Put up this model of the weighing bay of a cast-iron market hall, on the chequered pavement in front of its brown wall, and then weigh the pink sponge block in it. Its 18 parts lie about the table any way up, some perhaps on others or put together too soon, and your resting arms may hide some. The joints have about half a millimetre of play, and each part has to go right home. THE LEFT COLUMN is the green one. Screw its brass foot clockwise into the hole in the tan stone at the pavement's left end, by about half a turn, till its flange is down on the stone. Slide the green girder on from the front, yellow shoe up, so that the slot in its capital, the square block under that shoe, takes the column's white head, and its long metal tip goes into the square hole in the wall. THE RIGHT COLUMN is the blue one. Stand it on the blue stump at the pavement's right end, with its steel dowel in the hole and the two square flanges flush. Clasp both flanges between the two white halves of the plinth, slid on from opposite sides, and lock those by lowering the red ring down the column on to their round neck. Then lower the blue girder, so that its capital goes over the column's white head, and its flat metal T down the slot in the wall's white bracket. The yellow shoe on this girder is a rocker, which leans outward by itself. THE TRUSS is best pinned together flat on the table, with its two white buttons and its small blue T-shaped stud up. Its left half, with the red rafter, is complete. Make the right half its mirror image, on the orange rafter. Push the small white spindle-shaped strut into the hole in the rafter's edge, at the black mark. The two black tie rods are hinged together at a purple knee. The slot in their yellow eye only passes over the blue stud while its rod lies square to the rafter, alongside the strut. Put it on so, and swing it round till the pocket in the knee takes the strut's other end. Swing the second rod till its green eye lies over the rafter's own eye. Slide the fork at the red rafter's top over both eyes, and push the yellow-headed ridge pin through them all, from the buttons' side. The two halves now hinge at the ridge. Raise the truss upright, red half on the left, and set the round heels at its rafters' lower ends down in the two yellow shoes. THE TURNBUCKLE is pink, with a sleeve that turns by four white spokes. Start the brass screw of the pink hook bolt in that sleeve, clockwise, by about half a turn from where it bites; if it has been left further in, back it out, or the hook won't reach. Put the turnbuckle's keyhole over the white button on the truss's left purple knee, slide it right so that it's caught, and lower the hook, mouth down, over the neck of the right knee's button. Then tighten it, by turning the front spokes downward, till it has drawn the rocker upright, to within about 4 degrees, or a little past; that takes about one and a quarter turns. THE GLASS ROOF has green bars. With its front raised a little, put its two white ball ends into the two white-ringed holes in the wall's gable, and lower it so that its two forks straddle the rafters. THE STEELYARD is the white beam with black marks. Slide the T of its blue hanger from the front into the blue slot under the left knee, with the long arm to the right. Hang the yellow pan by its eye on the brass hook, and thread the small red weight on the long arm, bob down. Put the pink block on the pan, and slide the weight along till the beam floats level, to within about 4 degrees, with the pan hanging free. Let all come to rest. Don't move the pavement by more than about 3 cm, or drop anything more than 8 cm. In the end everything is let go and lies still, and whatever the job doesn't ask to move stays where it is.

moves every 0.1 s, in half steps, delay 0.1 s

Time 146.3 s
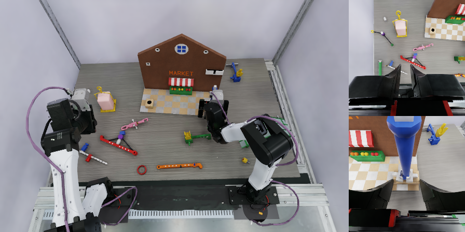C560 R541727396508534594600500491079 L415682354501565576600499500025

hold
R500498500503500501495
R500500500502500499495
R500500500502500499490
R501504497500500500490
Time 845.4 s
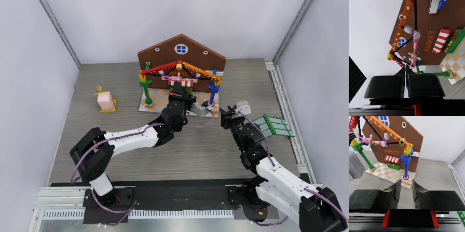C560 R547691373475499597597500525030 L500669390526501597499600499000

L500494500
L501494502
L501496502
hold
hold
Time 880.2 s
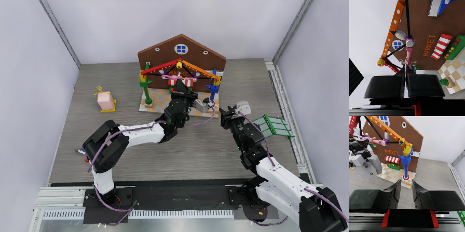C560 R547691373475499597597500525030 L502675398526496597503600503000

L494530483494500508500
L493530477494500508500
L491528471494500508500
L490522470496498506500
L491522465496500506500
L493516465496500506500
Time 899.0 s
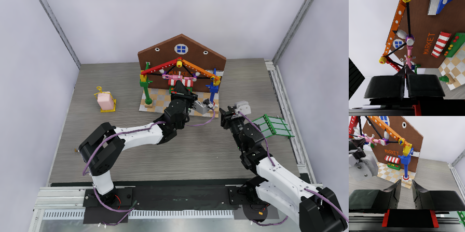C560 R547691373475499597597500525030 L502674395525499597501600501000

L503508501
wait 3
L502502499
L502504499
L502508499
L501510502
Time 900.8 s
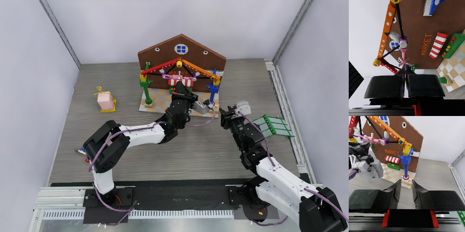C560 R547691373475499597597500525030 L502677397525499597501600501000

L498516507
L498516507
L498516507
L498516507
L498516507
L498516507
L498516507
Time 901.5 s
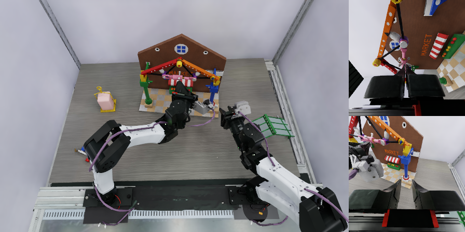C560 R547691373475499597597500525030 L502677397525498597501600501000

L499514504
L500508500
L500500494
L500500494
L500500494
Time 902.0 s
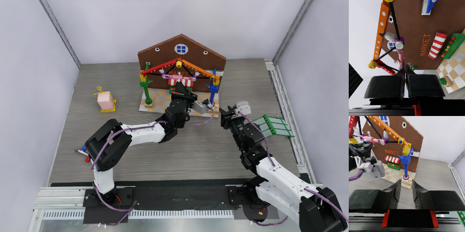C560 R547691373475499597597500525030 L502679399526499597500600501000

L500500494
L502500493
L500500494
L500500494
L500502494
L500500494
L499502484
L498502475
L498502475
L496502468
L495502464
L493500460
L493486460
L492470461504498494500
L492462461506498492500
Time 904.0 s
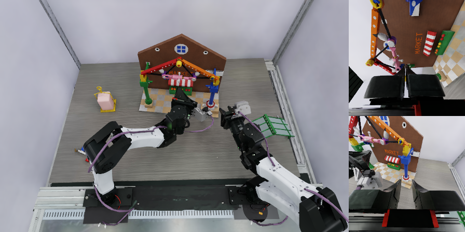C560 R547691373475499597597500525030 L502684394527504596495600497000

L491462480508498491500
L491462480508498491500
L491462480508498491500
L493462479508498491500
L491462480508498491500
L494462481508498491500
L493468485508498491500
L493472485506498492500
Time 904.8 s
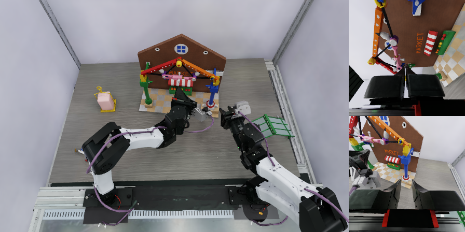C560 R547691373475499597597500525030 L502683393527504596496600497000

L495472485506498492500
L496470487506498492500
L496470487506498492500
L496470487506498492500
L496470487506498492500
L496470487506498492500
L496472487506498492500
L495482491504500494500
L497494497
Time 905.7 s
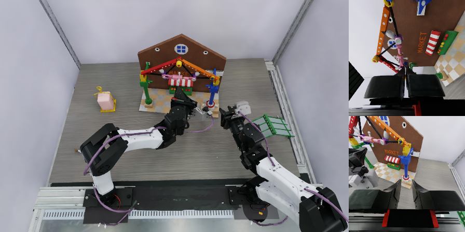C560 R547691373475499597597500525030 L501680391526501597498600499000

hold
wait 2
L500490500
L500476500
L500464500
L500454500
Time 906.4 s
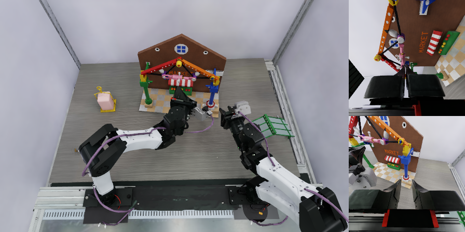C560 R547691373475499597597500525030 L501678391526500597499600500000

L503448501
L505446503
L505462503
L505478503
L505490503
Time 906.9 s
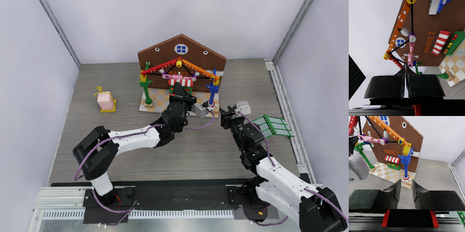C560 R547691373475499597597500525030 L500671390526499597501600501000

L507494502
L507490502
L505490503
L505492503
L505490503
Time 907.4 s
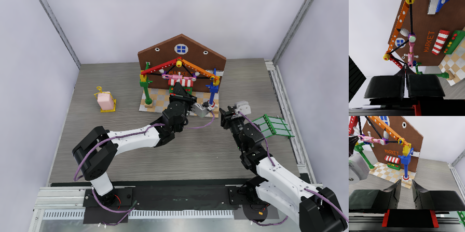C560 R547691373475499597597500525030 L501671391526500597499600500000

L505490503
L505490503
L504490501
L504490501
L504490501
L504490501
L504490501
L504492501
L503494501
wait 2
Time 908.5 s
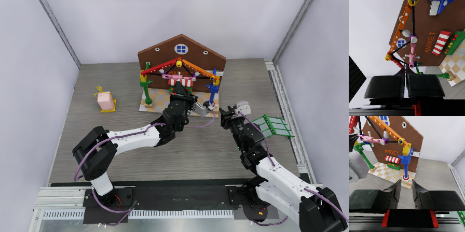C560 R547691373475499597597500525030 L501670391526500597500600500000

L500502506
L502500512
L502502518
L503506522
L504514524
L503522528
L502526527497500505500
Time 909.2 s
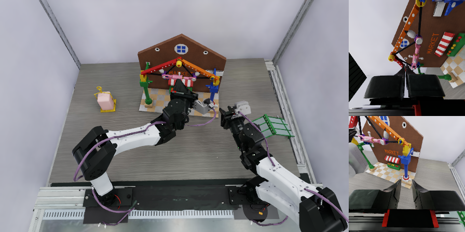C560 R547691373475499597597500525030 L501667392526498597502600502000

L505530522496500506500
L507530517496502506500
L507528515496502506500
L507528515497502505500
L507530515496502506500
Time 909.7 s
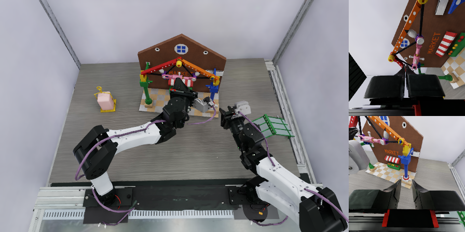C560 R547691373475499597597500525030 L501667393525498597502600502000

L507530515496502506500
L505530515496502506500
L507528515497502505500
L507528515497502505500
L505528515497502505500
L507528515497502505500
L504528513497502505500
L504528513497502505500
L505530515497502505500
L505534515497502505500
L504538513497502505500
L506542513497502505500
L504544513
L504546511
L502548512
L502550512497502505500
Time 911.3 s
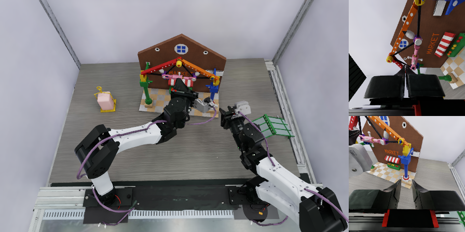C560 R547691373475499597597500525030 L502668393525498597502600502000

L502554512496502506500
L502556514496502506500
L500556515496502506500
L501556516496502506500
L499556517496502506500
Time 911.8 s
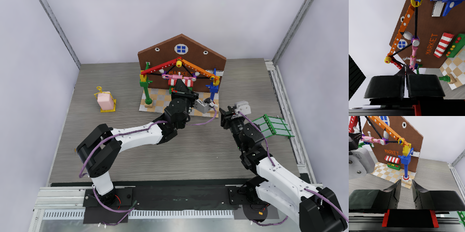C560 R547691373475499597597500525030 L502670394525498597502600502000

L499554517497502505500
L499554517497502505500
L500554519497502505500
L500552519496502506500
L500552519496502506500
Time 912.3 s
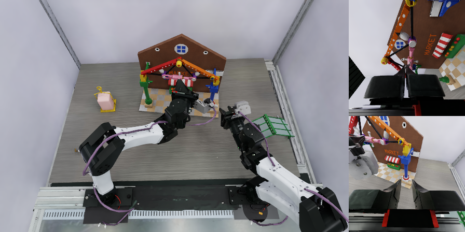C560 R547691373475499597597500525030 L502672395525497597502600502000

L498556520496502508500
L500558521494502508500
L500558519494502508500
L499558517493502511500
L499558517493502511500
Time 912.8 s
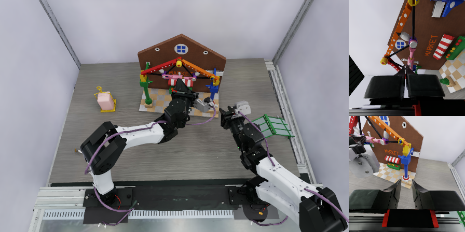C560 R547691373475499597597500525030 L502672396525495597504600504000

L500558515491502511500
L500558515491502511500
L500558515491502511500
L500558515491502511500
L500560515491502511500
L500558515491502511500
L500558515491502511500
L500558515491502511500
L500558515491502511500
L500558515491502511500
L500558513491502511500
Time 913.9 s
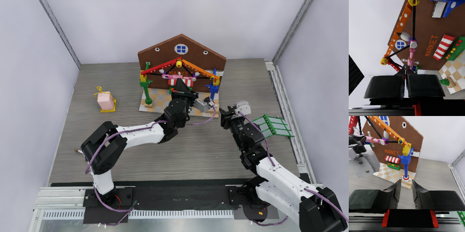C560 R547691373475499597597500525030 L502672397525495597505600504000

L499552509491500511500
L499532503494500508500
L498522501496500506500
L499514498
L497506499
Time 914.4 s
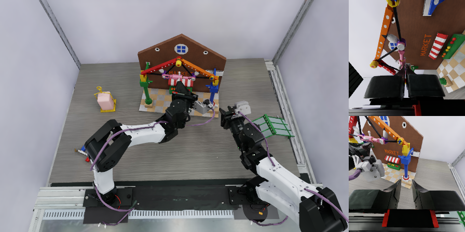C560 R547691373475499597597500525030 L502678398525499597501600501000

L497504499
L499504498
L499504498
L499504498
L497504499
L497504499
L499504498
L499504498
L497504499
L496504489
L495504478
L495506470
L496496468
L497474470504500494500
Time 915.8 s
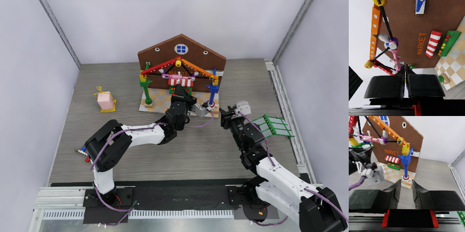C560 R547691373475499597597500525030 L501683397526503597496600498000

L500462466506500492500
L497456465508498491500
L493452465509498489500
L492450469509498489500
L490448476509496489500
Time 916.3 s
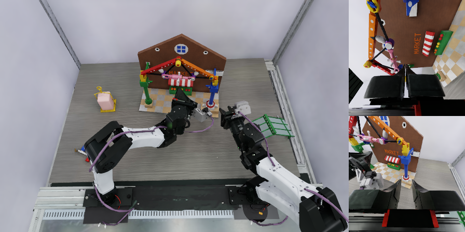C560 R547691373475499597597500525030 L502686394527506596494600496000

L492446482510496486500
L492446482510496486500
L493448483510498486500
L494448483510498486500
L494448483510498486500
L494446483510498486500
L494446483510498486500
L494446483510498486500
L494446483510498486500
L494446483510498486500
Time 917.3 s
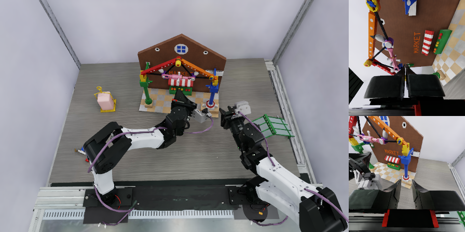C560 R547691373475499597597500525030 L502686393526506596494600496000

L495450485509498489500
L495466491508498491500
L496486499
hold
L501506502
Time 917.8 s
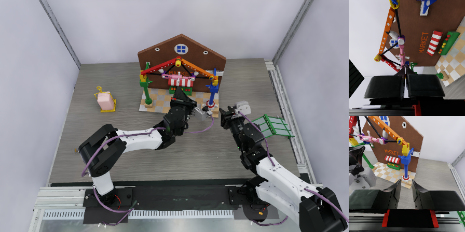C560 R547691373475499597597500525030 L501678391526500597500600500000

L501506502
L501506502
L501506502
L501506502
L501506502
L501506502
L501508502
L501508502
R527494493500500500506 L498508482499500503530
R557486488500502500506 L496508461499500503530
R576482482 L493504446499500503525
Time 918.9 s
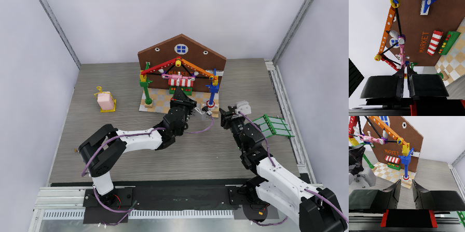C560 R549690373475498597597500525033 L501679390526500597500600500016

R581490476 L481474441500502494500
R570508475488494495500 L465444444502502487500
R560516477484490497500 L456436449503502484500
R557518475482488497500 L451438459500506479500
R557514473485486500500 L452452467497510478500
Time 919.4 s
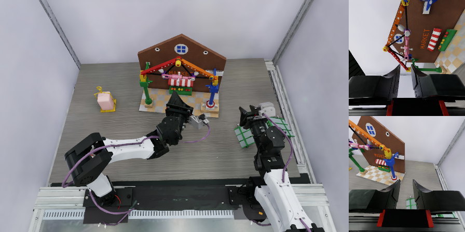C560 R568685369483495598598498517035 L496673379528497596505600502029

R555506474490486501500 L454466475494512481500
R552510473492486501500 L460478488493516477500
R548512474494482502500 L465488503492520475500
R546514475494484502500 L470500512493520477500
R550522478494484502500 L478506516494524475500
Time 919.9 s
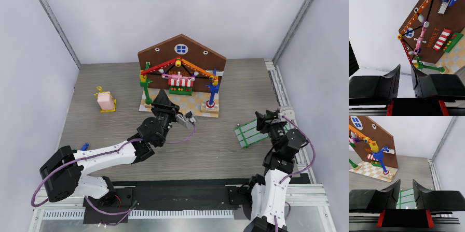C560 R585688365485501599599499515035 L486663374531490595522598503029

R550524478497484499500 L484506516496526474500
R548524480501484497500 L487504517495526472500
R552532479503486495500 L485498519498528467500
R552538479502486493500 L482492523500532462500
R538534481502488493500 L487490519502530466500
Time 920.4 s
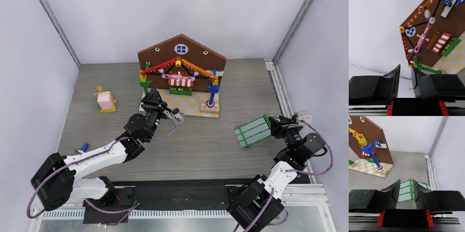C560 R599694361484504599599503516035 L479664378538487592536593498029

R518536486504490492500 L484488522503534463500
R503538491504490492500 L484484522504538461500
R496544493504492492500 L471484528505544458500
R500548494503496495500 L468482531505548456500
R498534494503498495500 L471482533504556461500
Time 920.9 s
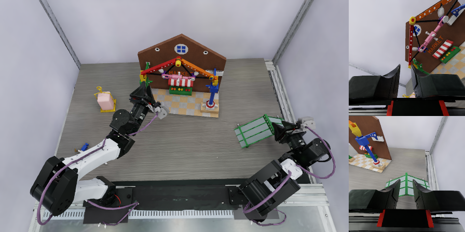C560 R604702360480504598598504520035 L469663385545477586555583494029

R498516494503498495500 L475488533502560466500
R501502496504500492500 L473492534499566471500
R501502496 L472488532498570475500
R500506494 L469476535494570483500
R498510494 L467466534495570491500
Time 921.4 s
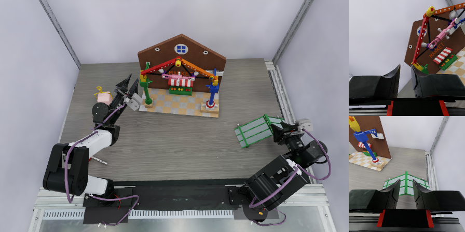C560 R604704360479503598598500521035 L456664396560468574567570477029

R498512494 L486470515495558497500
R498512494 L485488519487554504500
R498512492 L482510529475552512500
R498512492 L483510531476540512500
R498514492 L479536547472530511500
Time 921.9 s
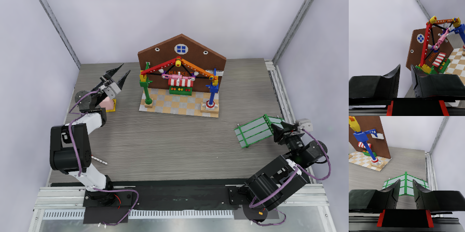C560 R604704360480503598598499521035 L449658403578468554558570458029

R498514492 L494556548470528510500
R498514492 L497562562470526510500
R498512494 L495554550473518507500
R498512494 L495552542474512504500
R498510494 L495544535478508503500
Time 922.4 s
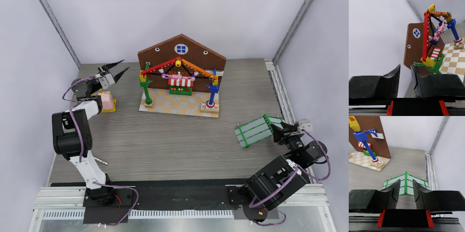C560 R604704360480503598598499520035 L447664411587477544547569445029

R498510494 L496542541480506502500
R498510494 L496548541479506500500
R498508494 L497544537481504500500
R499508496 L500538532484504501500
R499508496 L499532530485504500500
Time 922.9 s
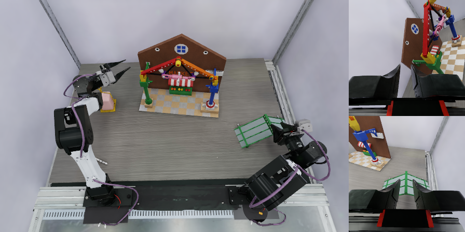C560 R604705360480503598598499520035 L447669416588480543544567440029

R499508496 L499530530485502500500
R499508496 L499532530485502500500
R499508496 L498534528485502500500
R499508496 L499528523487502500500
R499506496 L500524519487502500500
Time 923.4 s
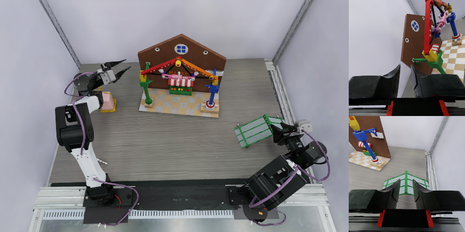C560 R604705359480503598598499520035 L447671418589482542543566439029

L500522515489502499500
L500520515489502499500
L500520515489502499500
L500518515489502499500
L500518515489502499500
L500518515490502501500
L500518513489502499500
L500518513489502499500
L500518515489502499500
L500518515489502499500
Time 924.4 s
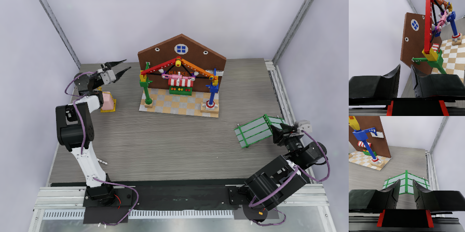C560 R604706359480503598598500520035 L447671419589482542543566438029

L500518513489502499500
L500518513489502499500
R503510501 L500518513489502499500
R503524501 L500518513489502499500
R503534501 L500518513489502499500
R503530503503498497500 L500518513489502499500
R504510505506498492500 L501514508491500499500
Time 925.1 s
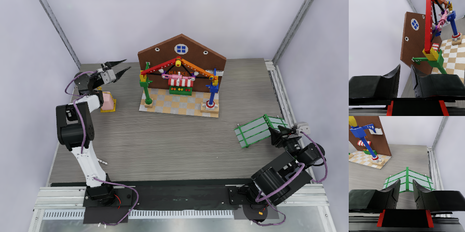C560 R603711359480505598598506520035 L447672420589482542542565437029

R506500506506498487500 L501508504
R506498504506498487500
R503500503505498490500
R501506504504498494500
R501506502504498492500
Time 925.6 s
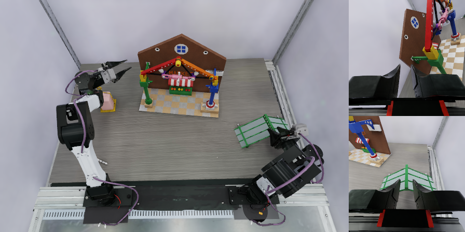C560 R604714359479505598598504520035 L447674420589483542543564436029

R501506504504498492500
R501506504506500492500
R503502503506500492500
R503498503504500494500
R504488505506500492500
